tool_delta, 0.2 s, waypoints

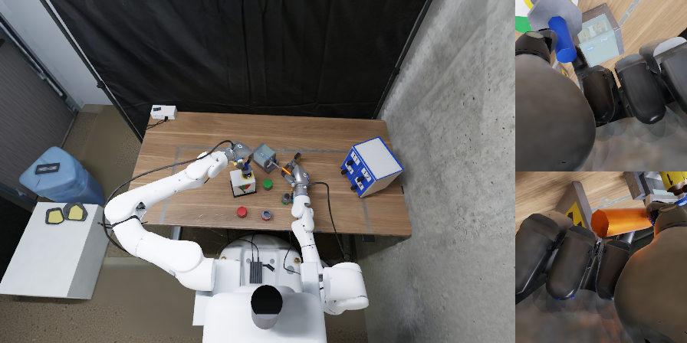R 153 1223 670, -52 68 51, -66 6 -75, 17, tips -54 -151 226, -52 -176 224, -27 -140 130, -8 -146 122, 9 -152 116. L -41 1098 620, 0 100 -1, 31 1 95, 15, tips -56 159 216, -57 184 216, -28 152 127, -8 157 118, 9 162 111. Camera 1314, 1 88 47, 100 -1 0

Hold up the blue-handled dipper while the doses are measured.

R500500500500500500483t500500500i500501500 L498500481499500489485t500500500i500500500
